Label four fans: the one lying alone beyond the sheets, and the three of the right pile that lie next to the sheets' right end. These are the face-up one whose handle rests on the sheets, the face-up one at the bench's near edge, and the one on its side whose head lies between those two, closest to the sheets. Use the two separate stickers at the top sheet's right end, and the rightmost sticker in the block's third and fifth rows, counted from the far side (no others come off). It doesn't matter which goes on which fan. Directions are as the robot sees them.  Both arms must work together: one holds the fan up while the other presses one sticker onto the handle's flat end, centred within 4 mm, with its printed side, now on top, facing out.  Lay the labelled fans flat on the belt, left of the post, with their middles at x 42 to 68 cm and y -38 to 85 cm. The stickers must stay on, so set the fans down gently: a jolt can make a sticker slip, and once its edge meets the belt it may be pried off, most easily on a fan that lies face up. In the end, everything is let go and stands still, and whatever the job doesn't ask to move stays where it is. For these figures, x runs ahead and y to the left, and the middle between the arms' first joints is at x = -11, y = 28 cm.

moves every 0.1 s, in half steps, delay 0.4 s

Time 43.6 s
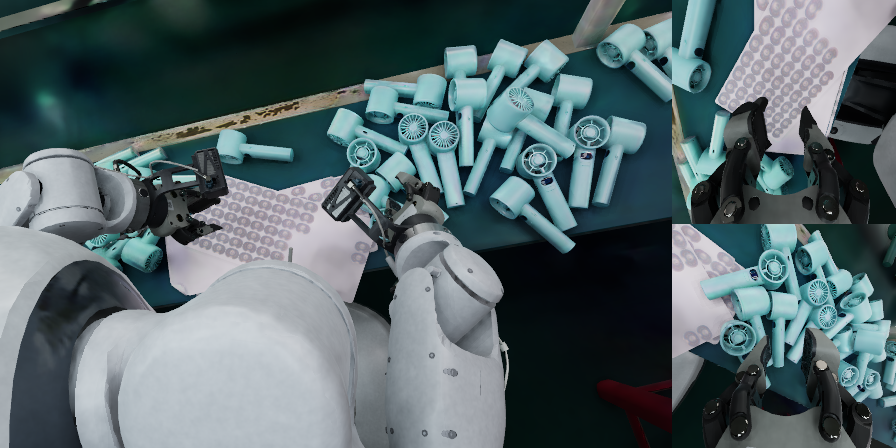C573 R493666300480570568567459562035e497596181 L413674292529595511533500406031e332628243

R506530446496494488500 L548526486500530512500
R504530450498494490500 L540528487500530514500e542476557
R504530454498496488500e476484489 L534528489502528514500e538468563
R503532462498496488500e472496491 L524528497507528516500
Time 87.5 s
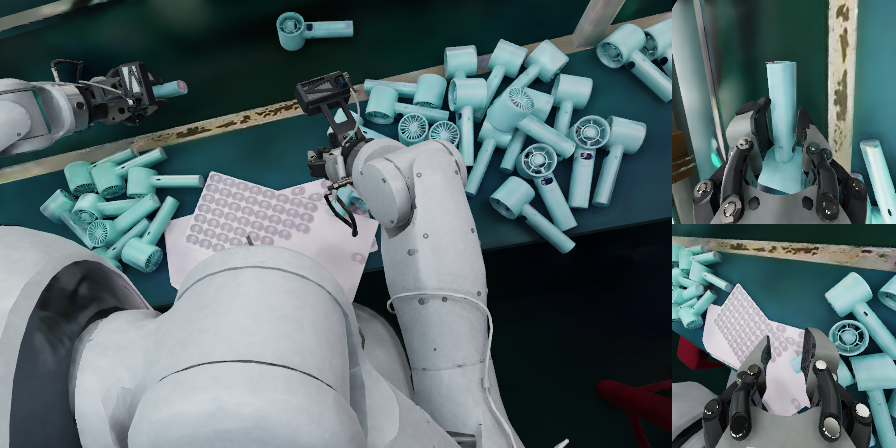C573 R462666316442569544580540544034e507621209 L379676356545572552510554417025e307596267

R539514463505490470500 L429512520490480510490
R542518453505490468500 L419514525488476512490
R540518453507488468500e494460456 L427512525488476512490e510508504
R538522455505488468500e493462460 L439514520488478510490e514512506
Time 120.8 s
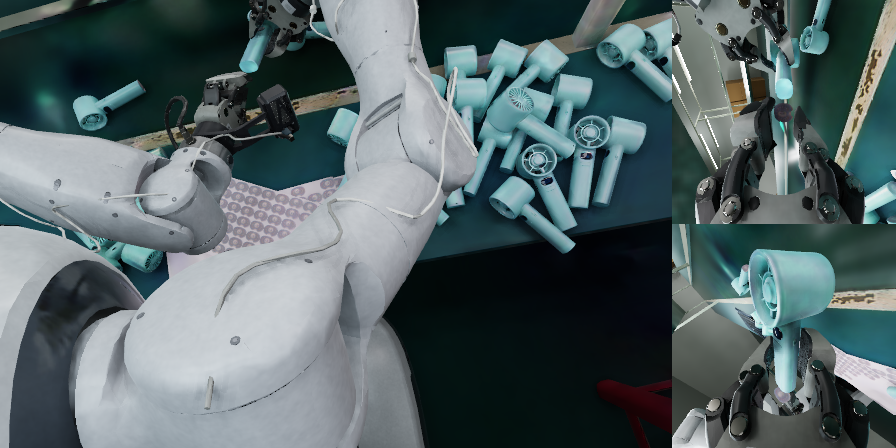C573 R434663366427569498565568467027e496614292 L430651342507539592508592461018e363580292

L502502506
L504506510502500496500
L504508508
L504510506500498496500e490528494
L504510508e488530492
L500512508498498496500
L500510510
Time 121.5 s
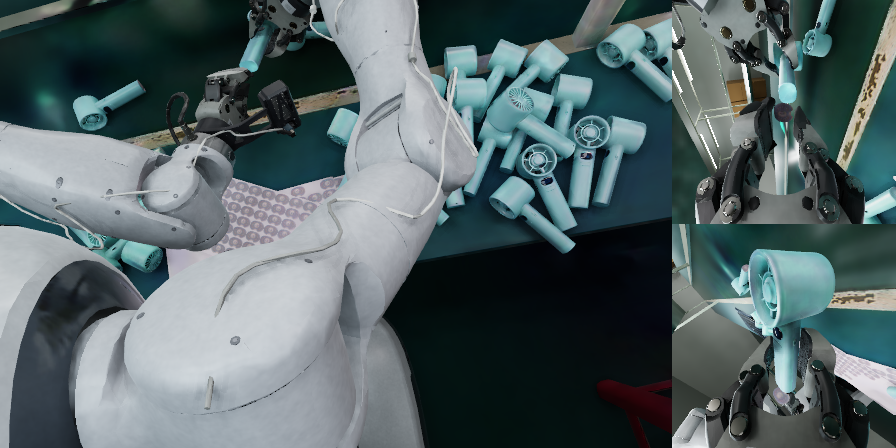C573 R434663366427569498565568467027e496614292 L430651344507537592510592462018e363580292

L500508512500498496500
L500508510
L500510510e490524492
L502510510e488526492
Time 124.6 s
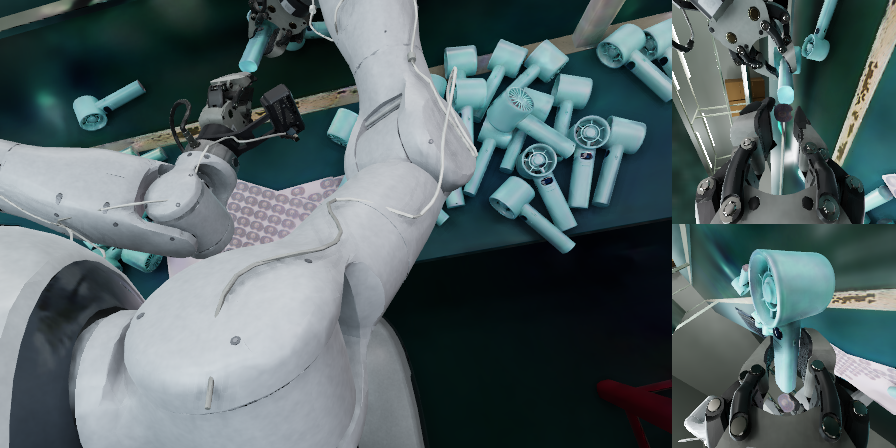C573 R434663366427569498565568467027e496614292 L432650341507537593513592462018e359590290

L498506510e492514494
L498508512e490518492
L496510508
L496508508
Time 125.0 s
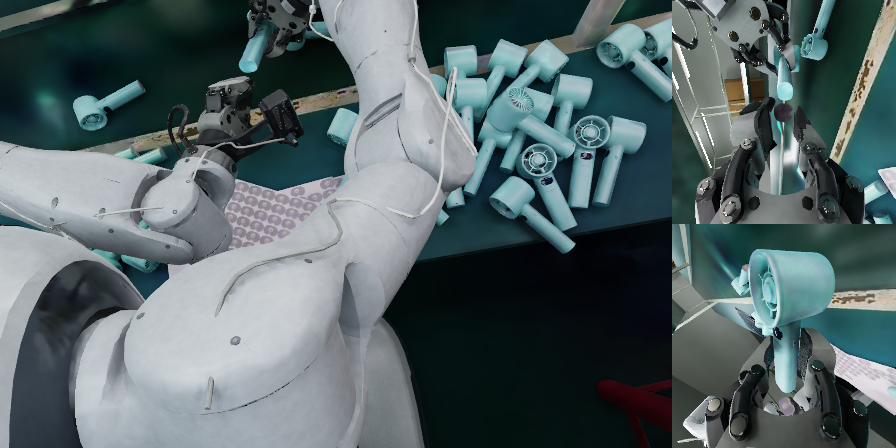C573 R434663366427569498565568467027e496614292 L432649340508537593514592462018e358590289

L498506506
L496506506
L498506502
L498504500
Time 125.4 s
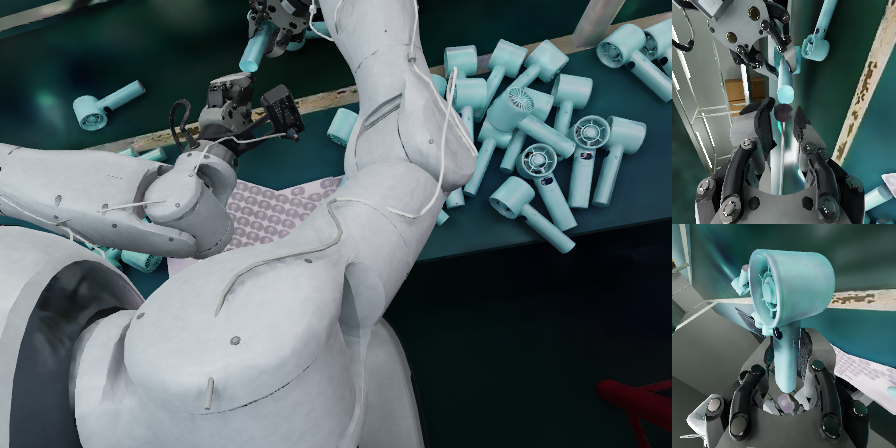C573 R434663366427569498565568467027e496614292 L432650341508537593513592463018e358592289

L498504498
L498504498
L498504498
hold
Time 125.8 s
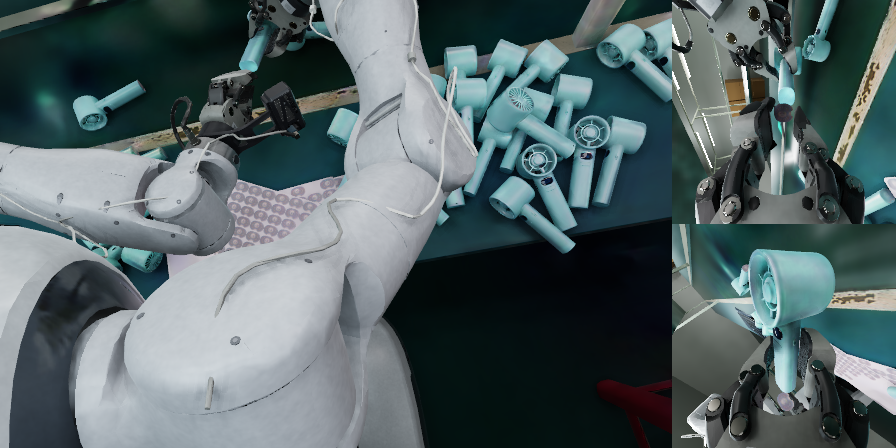C573 R434663366427569498565568467027e496614292 L432650343508537593513592463018e358592289

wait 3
L500504504
L500506510
L498504514
L498504514500498498500
L498504514
L498506512
L498506512498498498500
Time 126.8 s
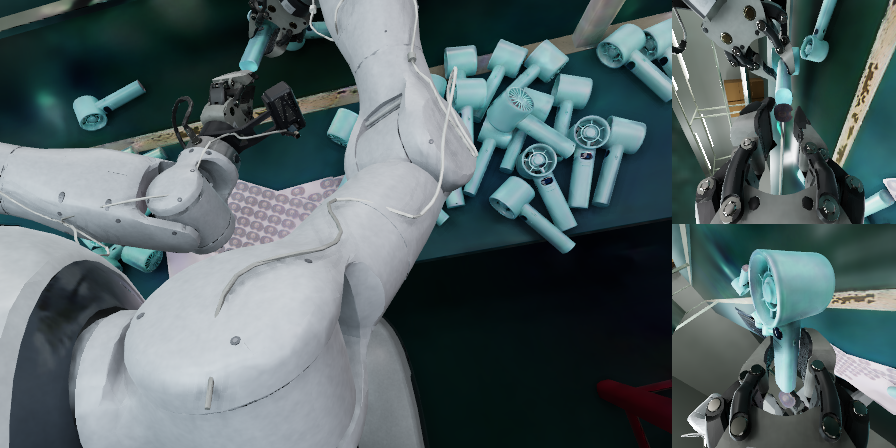C573 R434663366427569498565568467027e496614292 L432652343508537592513592462018e357593288

L498506514e494514494
L498502514e494514492
L496504514
L500504514
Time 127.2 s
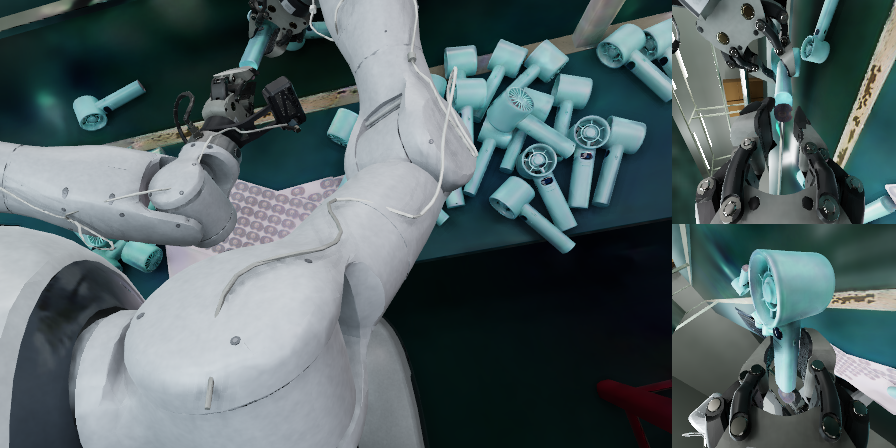C573 R434663366427569498565568467027e496614292 L432653346508538592515591461018e357594288

L498504512
L500502510
L502502508
L502502508
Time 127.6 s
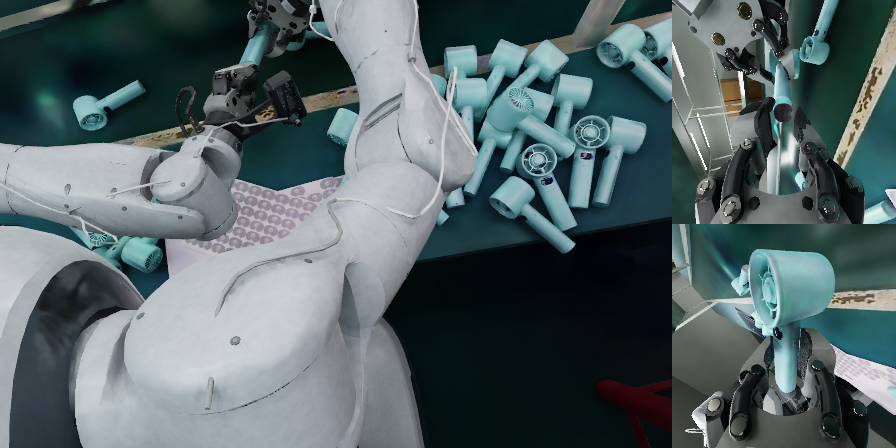C573 R434663366427569498565568467027e496614292 L432654348508538592515591461018e357595287

L504502506
L504500508
L504500508
L502500510e498512494
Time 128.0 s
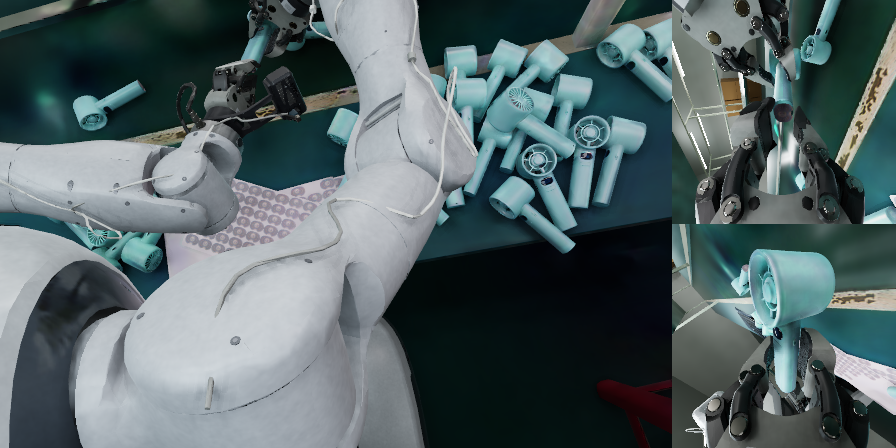C573 R434663366427569498565568467027e496614292 L432655350508538592515591461018e357596287

R496498496 L500500500
R494498496 L500500500
R494498496
R494498496
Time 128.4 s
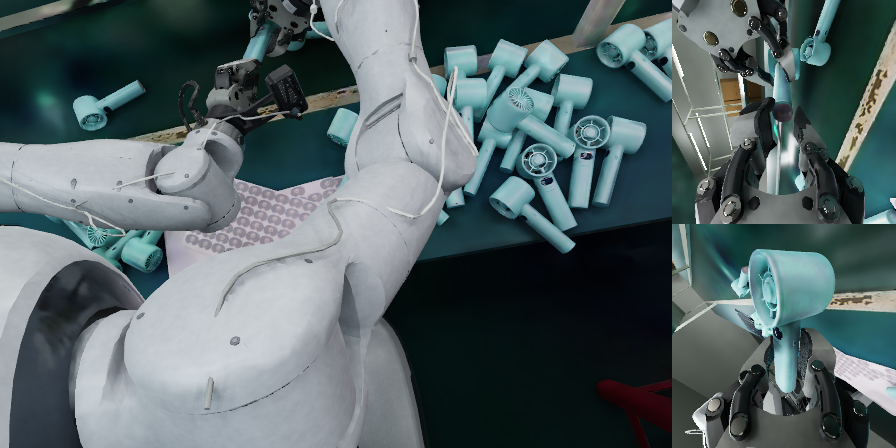C573 R435663367428569498566568467027e496614292 L432655351508538592515591461018e357596287

R496498496
R496498496
R498498500 L500500502500500500523
R500498502 L500500502500500500523
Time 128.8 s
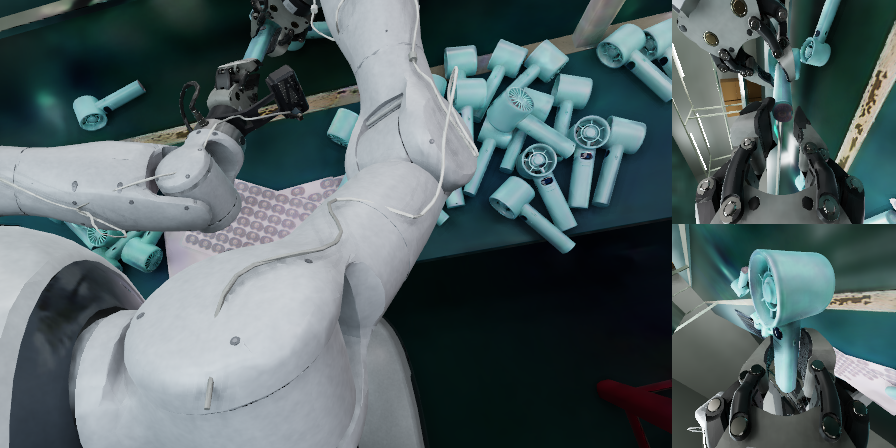C573 R435663367428569498566567467027e496614292 L432655350508538592515591461018e357598286

L500496504500500502517
R504506498e508494502 L500494506
R504506498e512492502 L498490500
R506506498 L500486496
R514508504504498492490 L499482484500502496500
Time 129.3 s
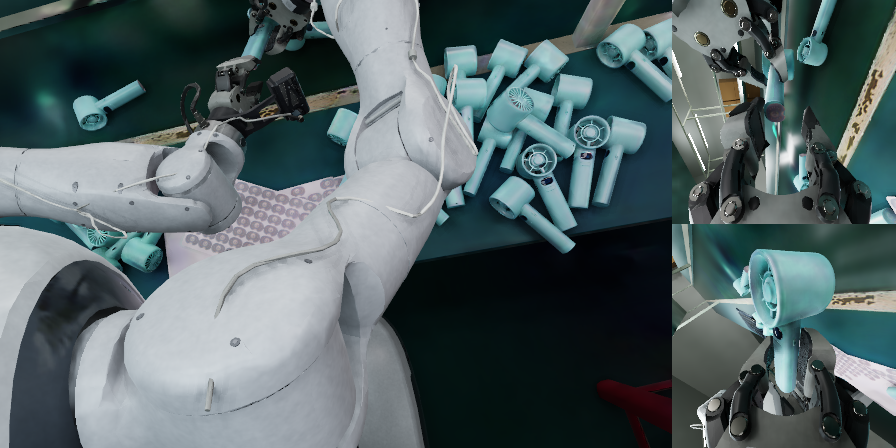C573 R434662367427568498565568467027e496613292 L432656350508539592515590460038e357598286

R522508511508496488490 L499484472496502494500
R535510517513490484490 L501484464490506488500
R545516522517486477490e521468517 L505486464483508483500e456504498
R555518526519486473490e525462519 L509492466479508481500e456508494
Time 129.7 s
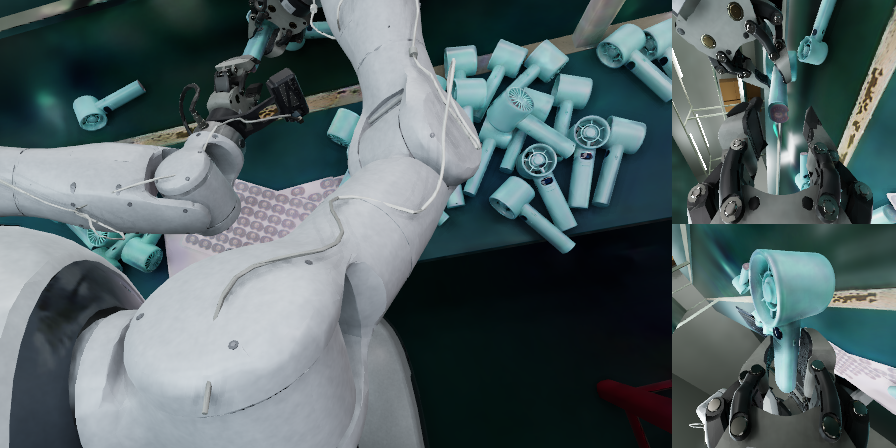C573 R435663367428569497566567467027e497612293 L432655348508540591515590459040e355597286

R563516528519484471490 L513500464475506479500
R565516528519484469490 L519504463473506479500
R561516528521484471490 L521504465473504479500
R557514528521484473490 L523508467473500481500
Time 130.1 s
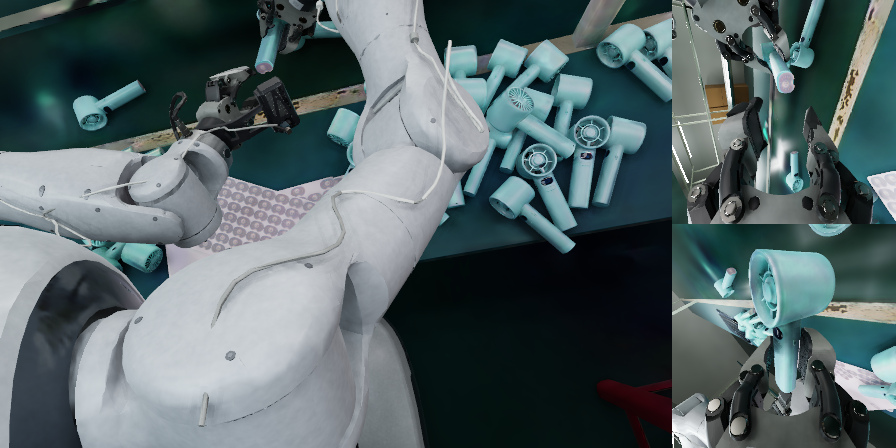C573 R440665369436577498576562479027e499609295 L433653341516547587521585451040e350597286

R559514528519484471490 L525510467471498481500
R559514528521484471490 L527512469471496483500
R559514528521484473490 L527514471471494483500
R559514526519482473490e518478503 L529516471471492483500
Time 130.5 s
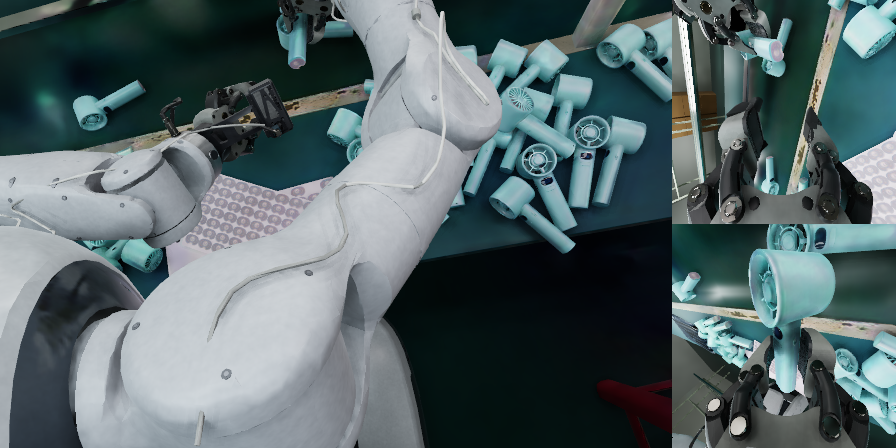C573 R451669374453588503588547497027e501604297 L437655334526559576530570435040e344600284

R559514528519482473490e516478505 L531516473471490483500
R561514530519482471490 L531518473471488485500
R561514528519484471490 L531520473473486485500
R557516528521484473490 L533522475473484485500e529534473
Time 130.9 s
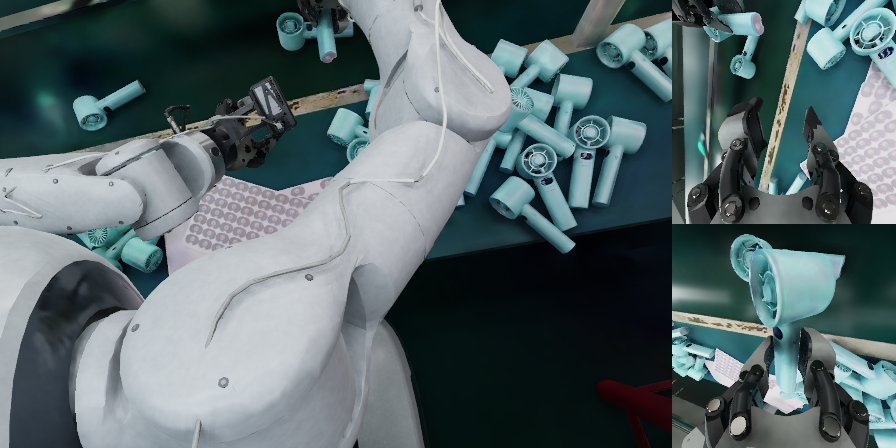C573 R462671380469595510595529515027e503601298 L442658327532570563540551424040e344603282

R559516528521482473490 L533524475473484485500
R559520524519482471490 L533526473473482485500
R557522522517482471490 L531526475476480487500
R553526522517480473490 L533528477476480487500
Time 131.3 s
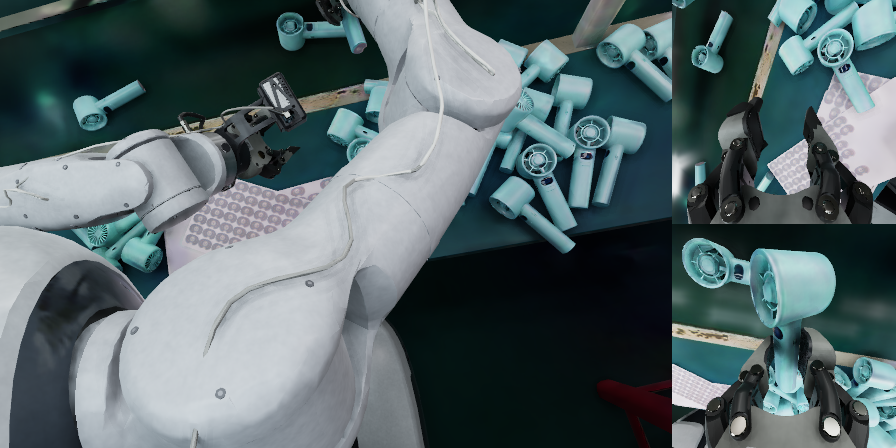C573 R473674385486597521595507530027e505599298 L448662321535578552551530420040e348609278

R551528522517480473490 L533530479475480485500
R547532516517482473490 L529532481477478485500
R540534513517482473490 L527534481480476487500
R532536509517482473490 L523534483480476487500
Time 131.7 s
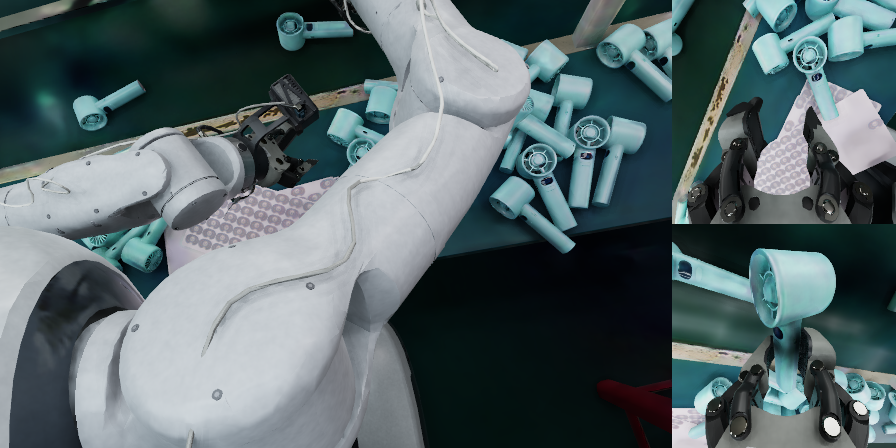C573 R483677391501594533589484542027e507599297 L454667316537583542563510423040e354614273

R524534507517482475490 L520530487480478487500
R514526502510488486490 L510520494486486492500
R510524498506492490490 L508516496488486492500
R508520502508494490490 L510516500490482490500
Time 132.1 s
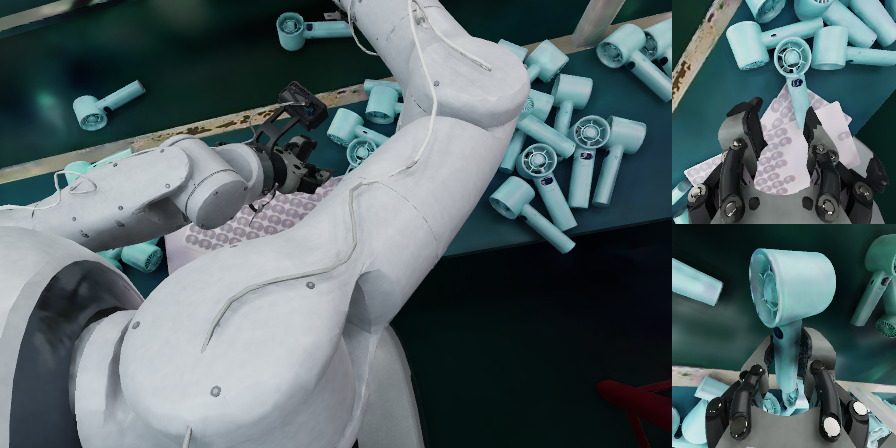C573 R490682396513588546578462550027e508600296 L460674312540585535575492434040e359619267

R506522498506494490490 L508518498490484490500
R504520498504496494490 L506514496490486492500
R504518500 L504512498490486492500
R504516498 L506512500490486492500
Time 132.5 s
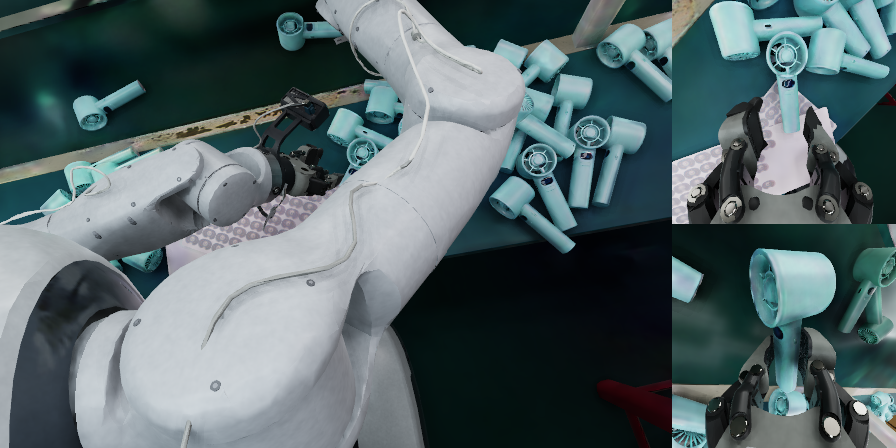C573 R493686397518582554569450553027e507602295 L463678310542585532581481445040e362622263

R504514498 L504512500494490494500
R504514500 L502510500496494496500
R506512500 L502508498
R504508500 L502506500
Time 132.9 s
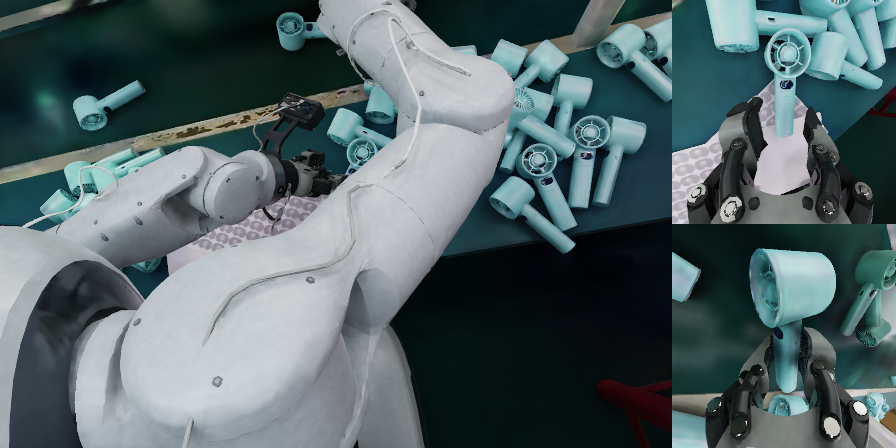C573 R493689397520580556566447553027e506603295 L464681310544585530585471456040e364624259

R504504500
R504504500
R504504500
R504502498
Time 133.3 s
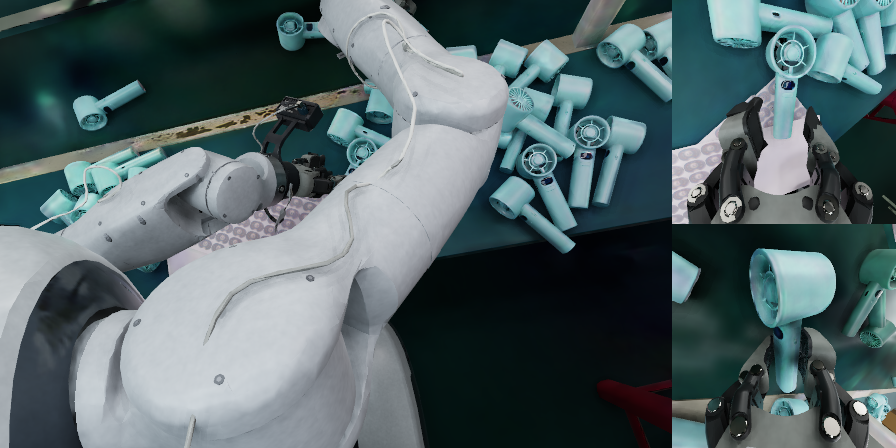C573 R493691397520580556566446553027e505604295 L464683310544585530586469459040e365625257

hold
hold
R504502500
hold
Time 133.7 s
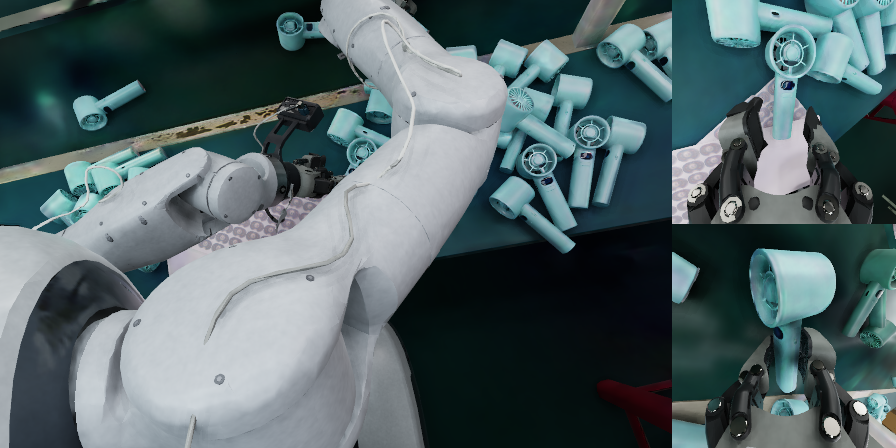C573 R493691397520580556566446553027e505604295 L464683310544585530586469459040e365625257

hold
hold
hold
L502504500
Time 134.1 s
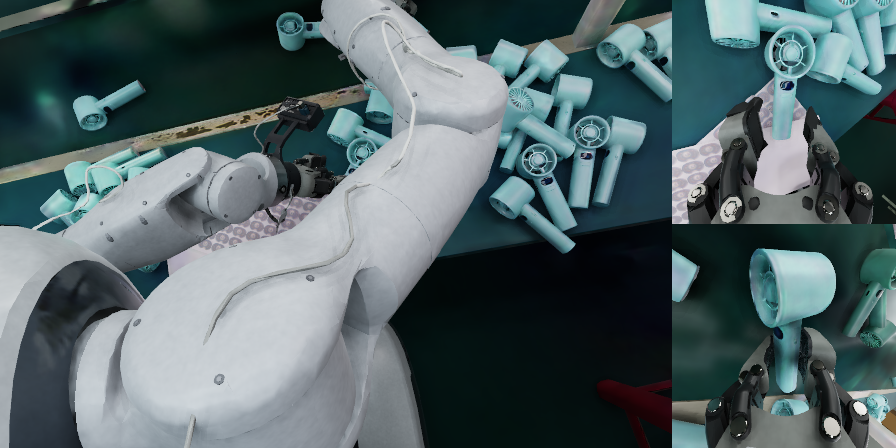C573 R493691397520580556566446553027e505604295 L464683310544585530586469459040e365625257

L504510502500504500500
R500502500 L504512500
R500504500 L502510504500504500500
L504510504
L502510504502502500500
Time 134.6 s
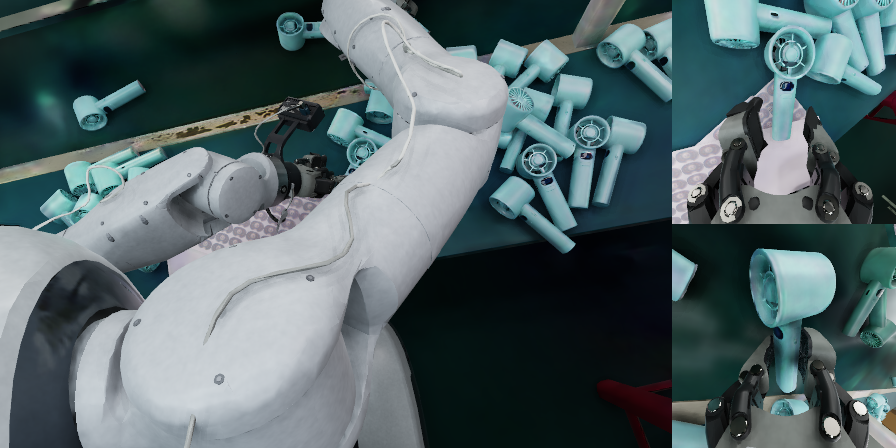C573 R493691397520580556566446553027e505604295 L465683310545585529586469459040e365625257

R498502500 L502510504502504500500
R500504500 L504512502
L502512502500504500500
R500504498 L504510500502506500500
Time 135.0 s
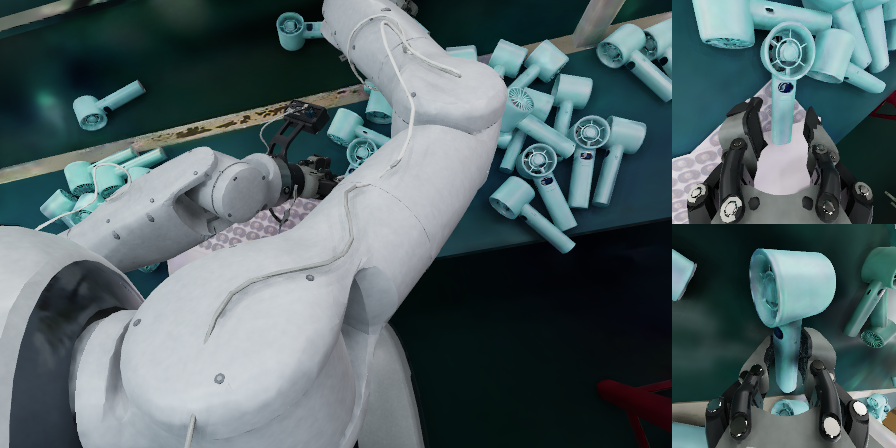C573 R493692397520580556566446553027e505604295 L465686310546584528584469456040e366625257

L502510502
L504510502502504502500
R500502502 L504510502e502492512
R500502502 L504512504e500492512
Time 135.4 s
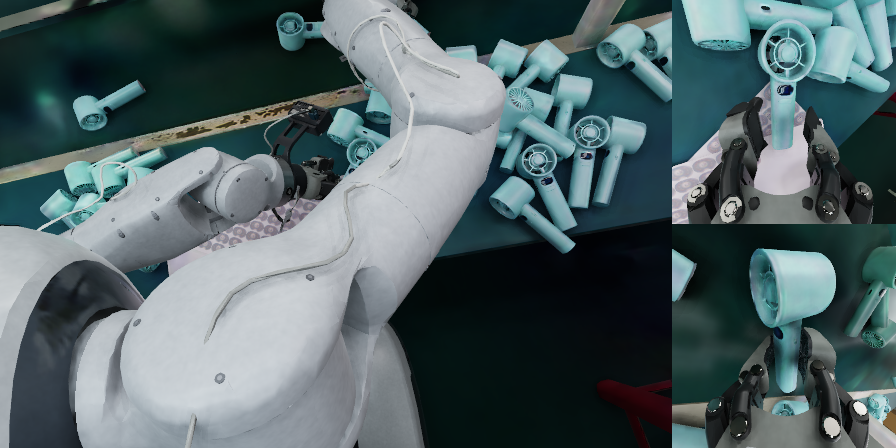C573 R493692397520580556566446553027e504604295 L466688310547584527583468453040e367624257

R500502500 L500510504
R500504500 L502510502
R500504500 L504510502
R500504500 L504510500
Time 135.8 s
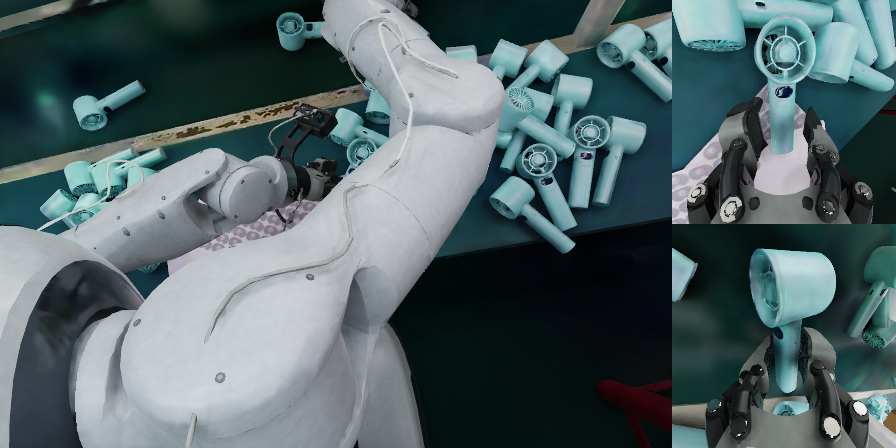C573 R493693397520580556566446553027e504605295 L467690310548584526582469452040e368624258

L504512498
R500504500 L504514498
R500504500 L504512498
R500504498 L504510498
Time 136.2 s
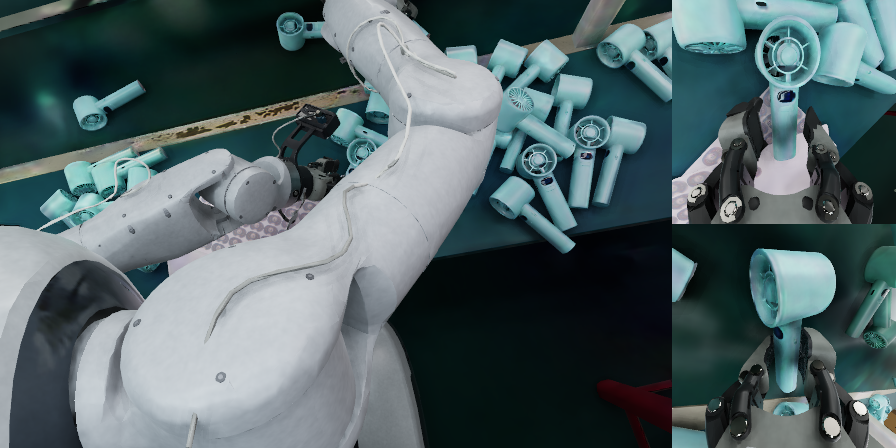C573 R493693397520580556566446553027e504605295 L468692311547584527582469452040e369623258

R500504500 L504510498
R500506500 L502508498
R500506500 L500504498
R500504500 Le494496510
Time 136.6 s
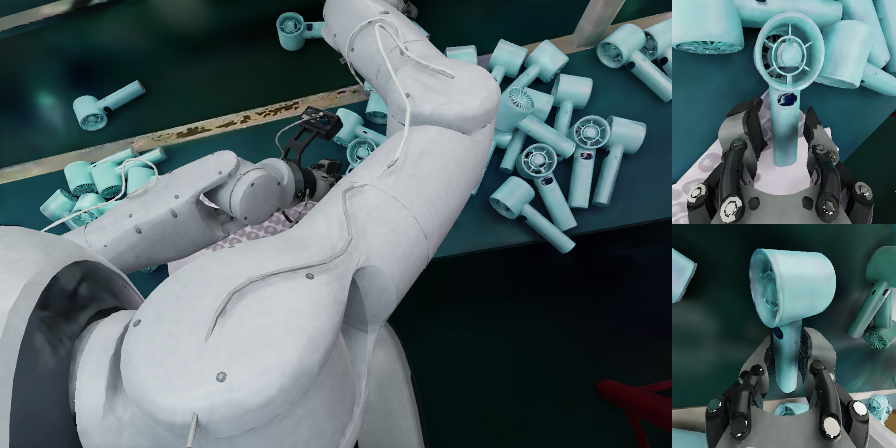C573 R493694397520580556566446553027e503605295 L469695311547584527582469452040e371623258

R502504500 Le492496510
R500504500 L496500504
R500506498 L494502504
R500506498
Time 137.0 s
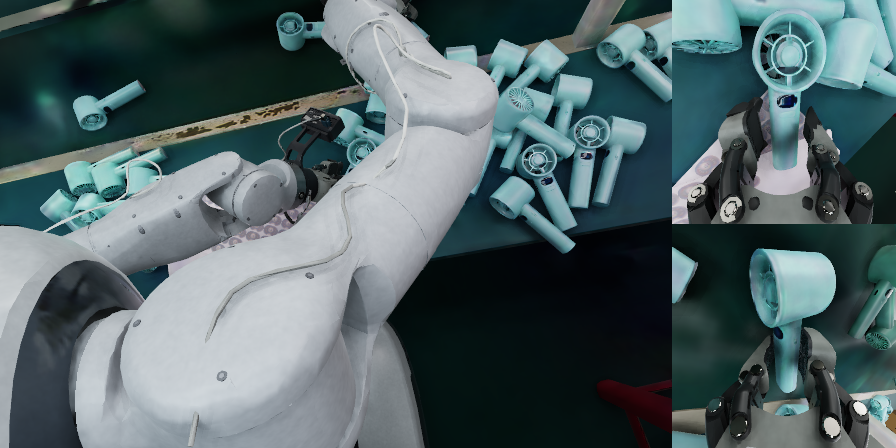C573 R493694397520580556566446553027e503605295 L469695310548584526582468452040e371623258

R500500500 L500500500
L500500500
hold
hold
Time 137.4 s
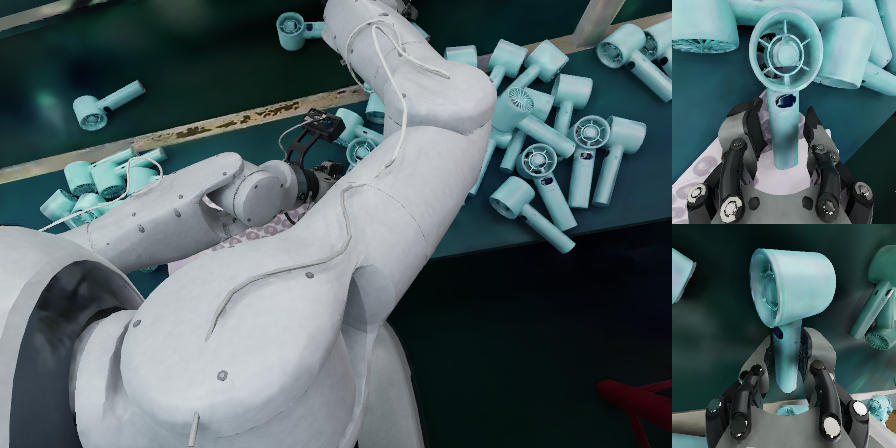C573 R493695397520580557566446553027e503605295 L469696310547584527582469452040e371622259

hold
R500500500500500500514 L500500500500500500469
R500500500500500500509 L500500500500500500469
R502500500500500500507 L500500500500500500479
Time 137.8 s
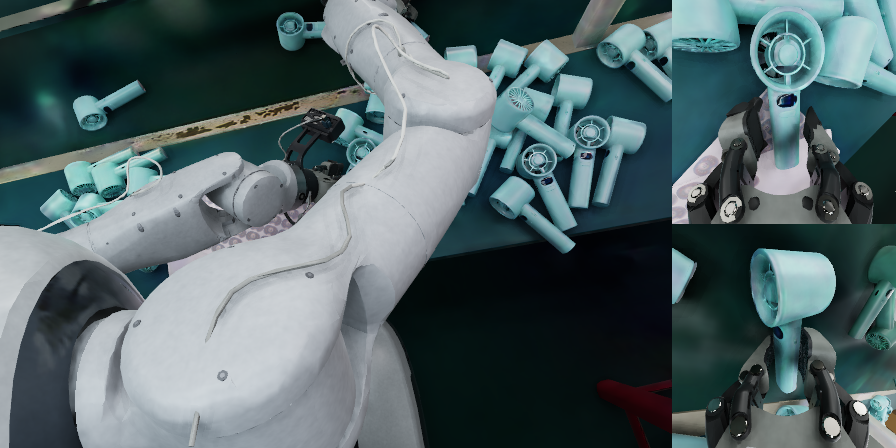C573 R493695397520580557566446553027e503605295 L469696310547584527582469452040e371622259

L500500500500500500479
R500498500 L500500500500500500479
R498496498
R494484492 L500490500
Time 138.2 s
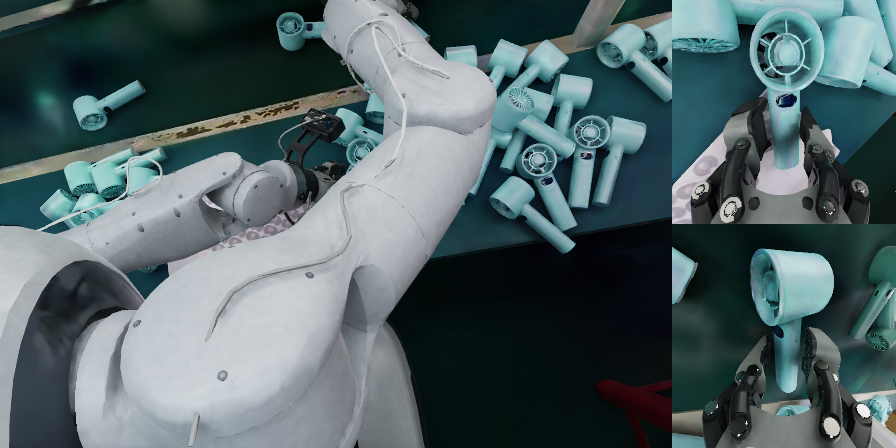C573 R493695397520580557566446553035e503605295 L469696310547584527582469452031e371622259

R492472486 L500478500
R487458476498500500500 L504454500
R485446470496498500500 L504436500
R483440459492496502500 L500428506502496496490
R484440449490496502500 L494428512500490492490
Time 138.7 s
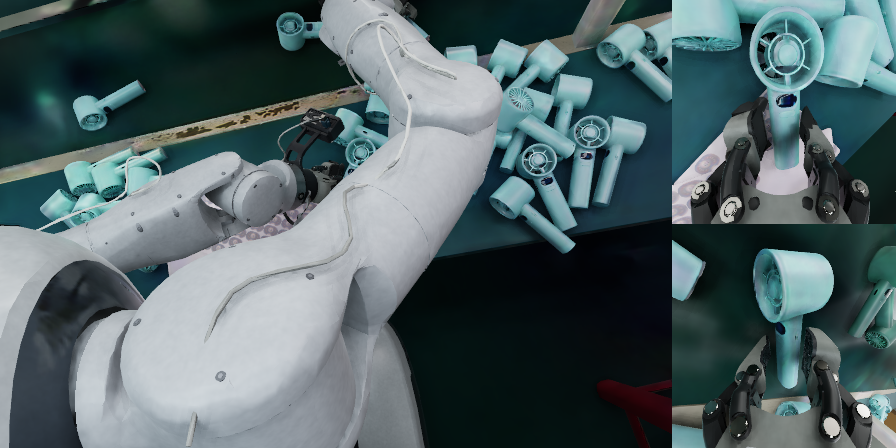C573 R492693395520580556565446553035e505605294 L468695310547584527582470452031e370622260

R488450440490496500500 L481446521498486490490
R488460438492496500500 L469462527498484490490
R492470442492498500500 L467478523498484492490
R492478440492498500500 L467486521498484490490
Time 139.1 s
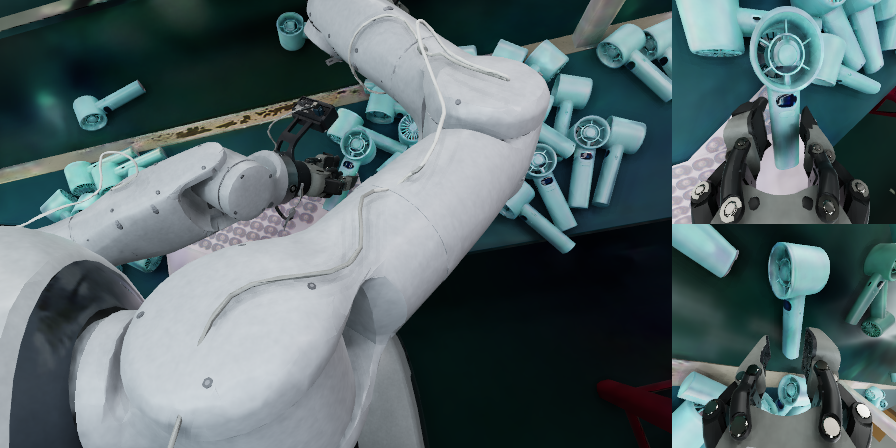C573 R488682386519584551565450558035e514600291 L468682311547584528584468455031e366622261

R492482434492498500500e531496469 L463490525498484490490
R489484426490496502500e531496467 L455494530498482490490
R494492454494498502500 L475494517498490492490
R496494454494498500500 L476496515498490492490
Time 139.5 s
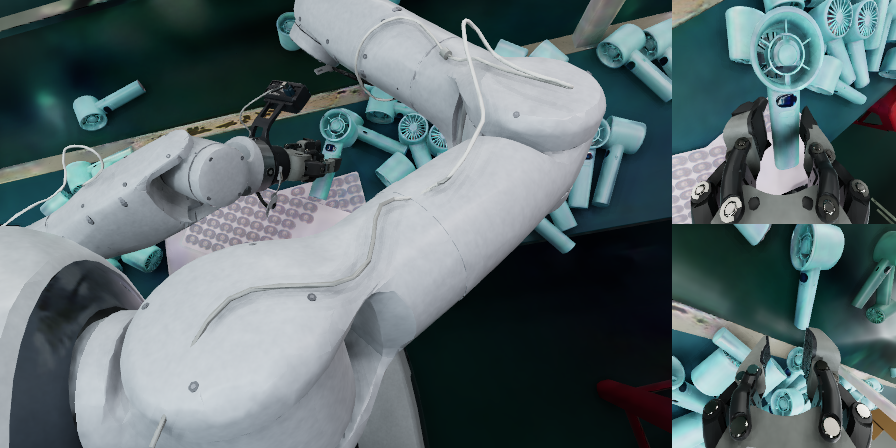C573 R486677375518587547563454562035e521596287 L462677315548582532586463464031e361623261

R494492440494498500500 L471494521498488492490
R489492424492498500500 L457496527498484492490
R496496446494498500500 L471496519498488494490e491512478
R494498448494498500500 L473496517498488492490e495512476
